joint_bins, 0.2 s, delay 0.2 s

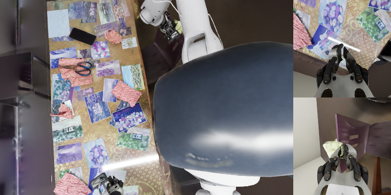R joints 59 -22 -124 -85 -122 -44 -50, 13 -605 72, -67 4 -74, 70 37 -61, 9. L joints 79 -45 -82 -113 35 -34 -76, 376 249 131, 26 -39 -88, -83 -56 0, 0. Camera 204 12 1002, 0 -20 -98, -100 2 0

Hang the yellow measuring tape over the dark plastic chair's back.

85 124 168 132 137 113 137 0 128 128 128 128 128 128 128 0
